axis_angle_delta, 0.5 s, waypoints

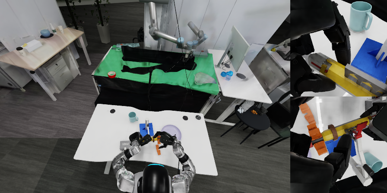R 278 -35 224, -36 70 -61, 89 45 -1, 73, tips -13 42 132, -14 127 131, -48 45 62. L 328 85 125, 6 -36 -93, -98 -17 1, 28, tips 5 -72 130, 6 -104 130, -40 -46 63. Camera -86 56 1163, 66 2 -75, 5 -100 2

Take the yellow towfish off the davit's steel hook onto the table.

right position: -0.3 2.9 -0.5; rotation: 0.39 -0.92 -0.06 0.8; gripper: 7.0; thumb: 0.0 0.0 0.0; index: 0.0 0.0 0.0
left position: -0.1 0.3 0.6; rotation: 0.95 0.30 0.10 5.5; gripper: 0.0; thumb: 0.0 0.0 0.0
